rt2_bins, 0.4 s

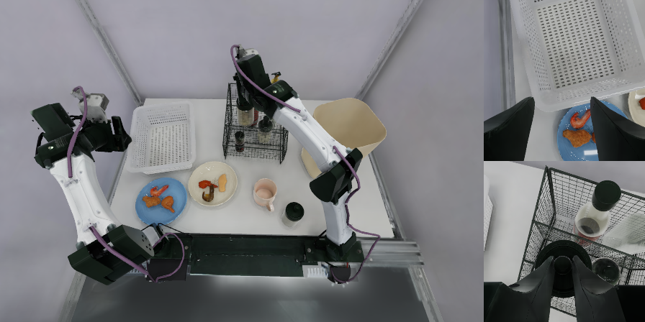R 459 16 312, 85 22 -48, 26 -97 1, 17. L 285 412 290, 83 -6 -56, -7 -100 0, 56. Camera -123 10 837, 51 2 -86, 2 -100 -1

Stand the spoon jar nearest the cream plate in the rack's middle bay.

0 129 128 126 128 129 128 255 128 128 128 128 128 128 90
